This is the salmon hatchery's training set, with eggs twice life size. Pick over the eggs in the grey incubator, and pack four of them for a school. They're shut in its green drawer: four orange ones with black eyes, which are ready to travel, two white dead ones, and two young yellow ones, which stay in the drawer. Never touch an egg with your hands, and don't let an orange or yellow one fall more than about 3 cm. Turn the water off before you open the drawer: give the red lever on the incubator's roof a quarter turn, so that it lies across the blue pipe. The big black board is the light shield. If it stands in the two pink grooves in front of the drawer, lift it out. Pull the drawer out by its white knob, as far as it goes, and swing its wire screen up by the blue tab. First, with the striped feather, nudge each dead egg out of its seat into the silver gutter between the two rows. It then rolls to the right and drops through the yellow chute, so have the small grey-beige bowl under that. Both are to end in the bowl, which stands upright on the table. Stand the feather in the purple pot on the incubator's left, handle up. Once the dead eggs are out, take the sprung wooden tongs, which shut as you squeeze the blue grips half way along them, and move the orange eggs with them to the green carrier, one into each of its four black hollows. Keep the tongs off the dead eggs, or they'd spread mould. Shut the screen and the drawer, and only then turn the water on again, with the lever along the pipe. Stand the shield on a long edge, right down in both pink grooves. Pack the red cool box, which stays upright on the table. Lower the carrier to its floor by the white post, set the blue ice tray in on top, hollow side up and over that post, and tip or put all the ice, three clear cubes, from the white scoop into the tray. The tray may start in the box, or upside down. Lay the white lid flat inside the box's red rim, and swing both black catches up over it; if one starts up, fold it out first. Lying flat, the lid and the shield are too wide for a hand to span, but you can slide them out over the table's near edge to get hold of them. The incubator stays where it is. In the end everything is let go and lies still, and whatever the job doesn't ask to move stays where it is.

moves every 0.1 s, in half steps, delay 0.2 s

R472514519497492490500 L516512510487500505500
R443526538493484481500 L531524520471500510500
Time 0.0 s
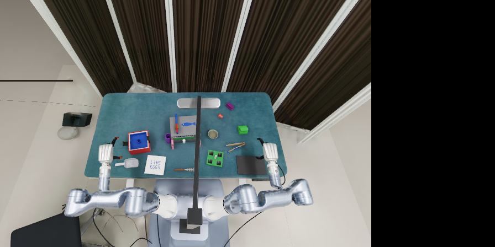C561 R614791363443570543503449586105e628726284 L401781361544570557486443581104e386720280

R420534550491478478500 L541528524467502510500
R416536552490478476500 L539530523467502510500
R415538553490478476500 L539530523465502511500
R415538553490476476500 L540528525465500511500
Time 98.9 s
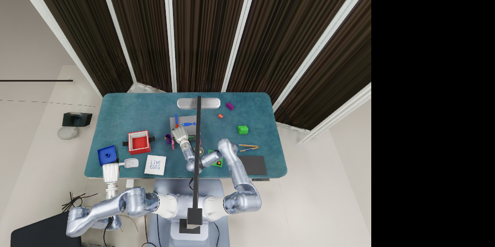C561 R490793383473596505454483587098e555725338 L404778334500577564500436577037e389728262

R582490481497512495500
R604508479496514493500
R615526475496514493496
R613528476499512494500
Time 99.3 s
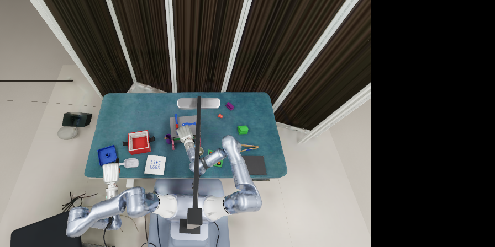C561 R504790380477597505461486591098e560722339 L404778334500577564500436577037e389728262

R615532475498512492495
R615532475498512492500
R614532473497512495494
R614534473496512493495
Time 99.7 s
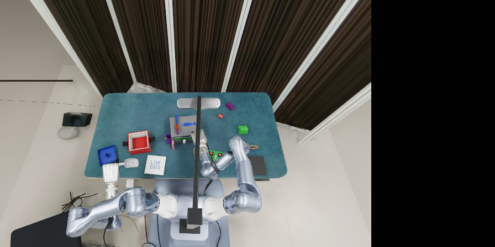C561 R526795375481598506468488594096e571725339 L404778334500577564500436577037e389728262

R615532475498512492494
R612532474499512494500
R614532473496512493494
R616532472496512493495
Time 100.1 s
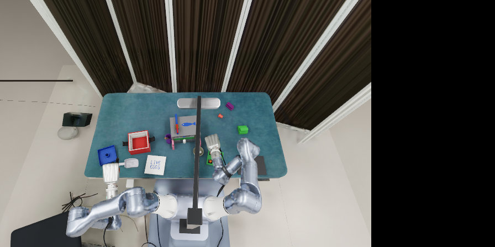C561 R548802370485599506475490596087e583728336 L404778334500577564500436577037e389728262

R615530470496514493493
R616530468496514493500
R614526469496512493494e568498461
R617526469495512491500e567492459
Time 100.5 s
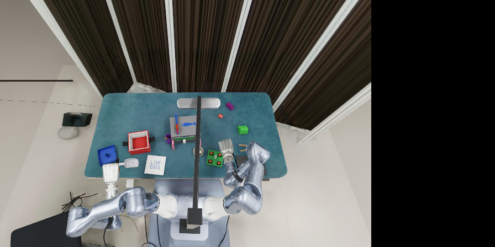C561 R570808364489599505484493598077e595729331 L404778334500577564500436577037e389728262

R616528468495512494500
R616530468495512494500
R615534466494514492500
R613536467494514492500
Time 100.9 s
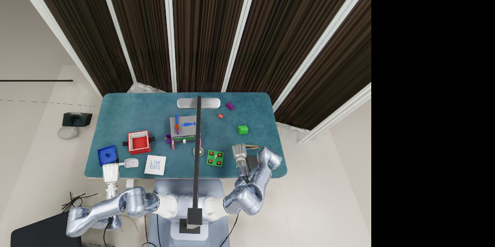C561 R592813358493600503491496600073e606729324 L404778334500577564500436577037e389728262

R597548471495512491500
R584558475495512491500
R542558485495508496500
R514548493
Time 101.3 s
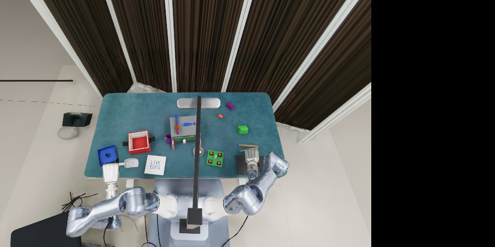C561 R612822353498600500501500600073e611731318 L404778334500577564500436577037e389728262

R499528498
R500512496
hold
hold
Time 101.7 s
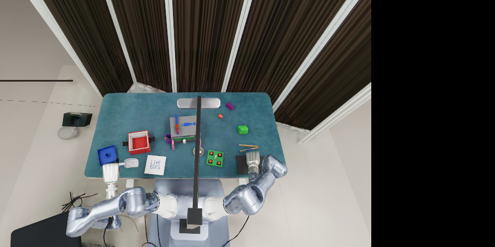C561 R614828353500600499502501600073e611736316 L404778334500577564500436577037e389728262

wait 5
R500504500
R500508500
R499510498
R499510498
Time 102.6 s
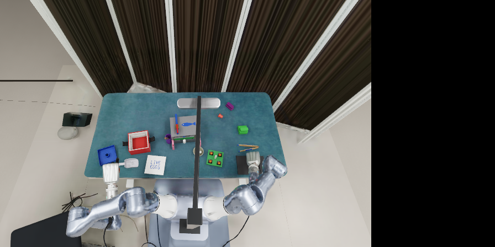C561 R614829352500600499502501600073e611736316 L404778334500577564500436577037e389728262

R499510498
R500510500
R499512498
R500500500500500500500
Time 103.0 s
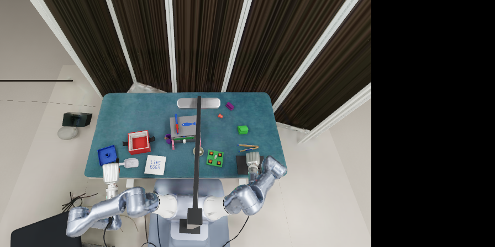C561 R614830353500600500502500600073e611738316 L404778334500577564500436577037e389728262

R500500500
R499500498
hold
hold
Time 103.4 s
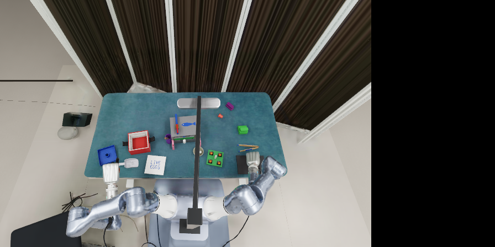C561 R614830353500600501502499600073e611738315 L404778334500577564500436577037e389728262

hold
R496502497
R495504496
R497506495
R497508486
R497508477
R496510466496498500500
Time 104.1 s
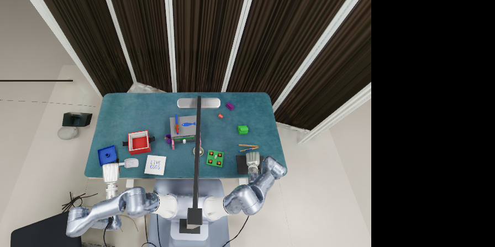C561 R614830352500600501502499600073e611738315 L404778334500577564500436577037e389728262

R497510459494498501500
R498510456
R500510455
R498512456
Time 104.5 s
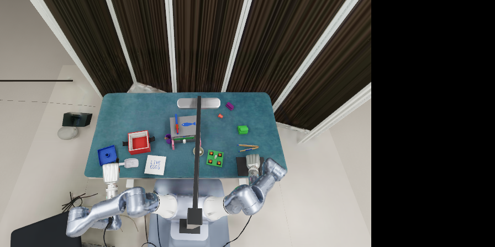C561 R614830347500600501501499600073e612740313 L404778334500577564500436577037e389728262

R499512458
R497512468
R497512468
R497512468
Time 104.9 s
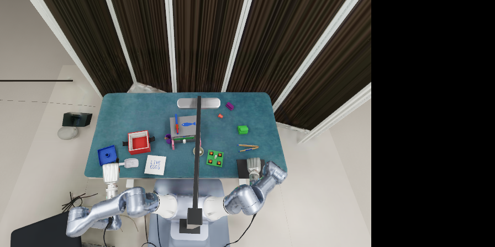C561 R614830342500600502501498600073e613742310 L404778334500577564500436577037e389728262

R497510468
R495508473
R496506475
R497506477
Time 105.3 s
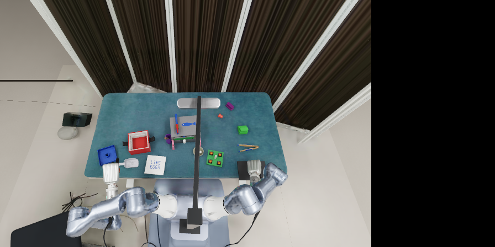C561 R614830338500600501501499600072e614743308 L404778334500577564500436577037e389728262

R497506477498498501500
R498508479
R499508485
R499508489
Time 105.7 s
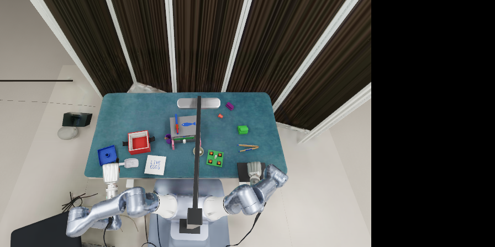C561 R613830336500600501500499600072e614744307 L404778334500577564500436577037e389728262

R500508491
R500510491
R500510491
R500508491
R500500500500500500500
hold
R499500498
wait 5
R500480500
R500462500
R504458503503488487500
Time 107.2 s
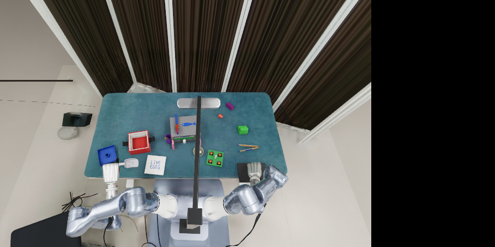C561 R613830334500600500500500600072e614744307 L404778334500577564500436577037e389728262

R503468501501476475500
R499478494501464466500
R495482491501456462500e503510485
R497486486501454457500e510510475
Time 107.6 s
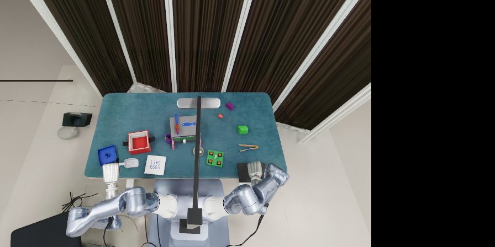C561 R614823334516599502485501599072e615742307 L404778334500577564500436577037e389728262

R503488480499456458500
R503492479499456458494
R500494478501454457494
R499498476501454459494e513506469
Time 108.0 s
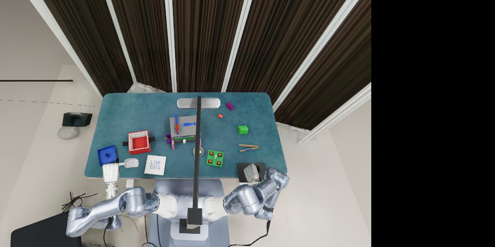C561 R614820331544589511455512588070e615745304 L404778334500577564500436577037e389728262

R499498476500454460500e520496465
R507500474499456458495
R505500475501454457500
R500504473499452458495
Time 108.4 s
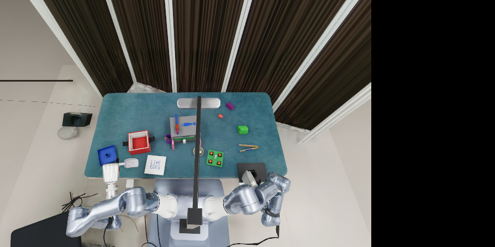C561 R613819326563572529434529570062e617747300 L404778334500577564500436577037e389728262

R498506474500454460500e511496481
R501508475500454460495e512492480
R505508475501454457500
R504508478501454457495
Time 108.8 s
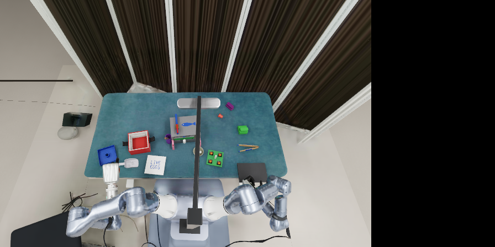C561 R613821320568552552427551546054e617747298 L404778334500577564500436577037e389728262

R503512479501454457500
R502516481501454459495
R501518484501454459500
R501520488502454456500
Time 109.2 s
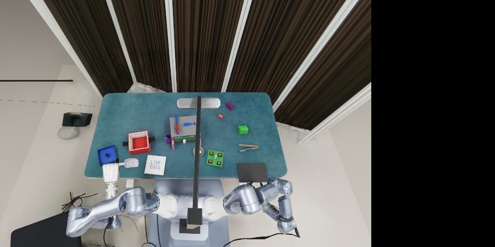C561 R613823316560530574435573523047e617747297 L404778334500577564500436577037e389728262

R501522493502456456500
R500524496502456456500
R499526498502456456500
R501528502502458456500
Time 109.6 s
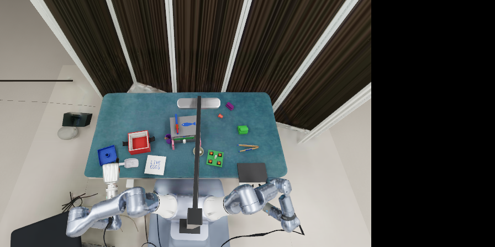C561 R613827313539512591457590507045e616748299 L404778334500577564500436577037e389728262

R502528504502458456500
R500530504501458454500
R500530504501460454500
R497518504501478475500e494496514
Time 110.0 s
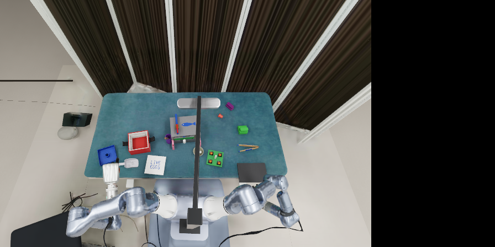C561 R614832313510501599489599500045e614749303 L404778334500577564500436577037e389728262

R499506503499494494500e502494504
R500498504
R502498504
R502498504
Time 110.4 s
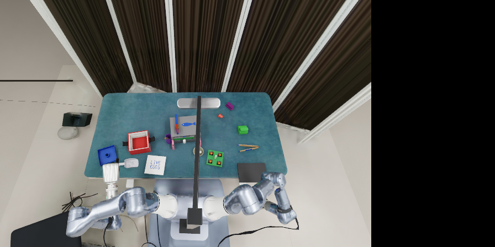C561 R613835313501501600500600499045e612749306 L404778334500577564500436577037e389728262

R502498504
R500498504
R500498504
R500498504
R503498505
R503498505
R502498504
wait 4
R499500521
R499500538
R500498547
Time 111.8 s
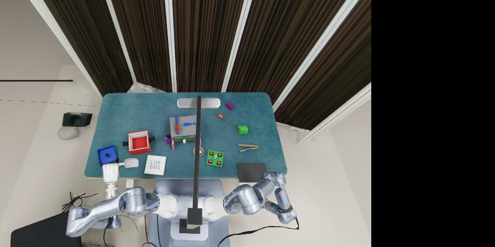C561 R614835315500501600500600499045e612748307 L404778334500577564500436577037e389728262

R501500547
R500500527502498499460
R498500510502498499460
R500500500500500500488
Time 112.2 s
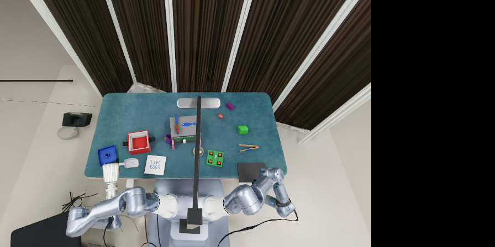C561 R614835323500500600500600500015e610746311 L404778334500577564500436577037e389728262

R500500500500502500495
R500500500500502500495
R500500500500500500495
hold
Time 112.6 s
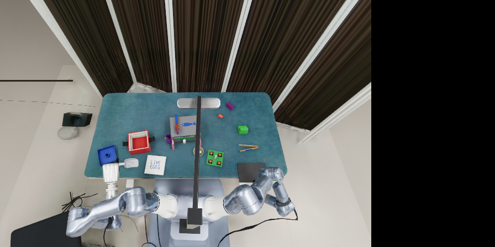C561 R614835323500500600500600500009e610746312 L404778334500577564500436577037e389728262

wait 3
R500468500
R501436502
R508428529491502500495
R514436554482502500495
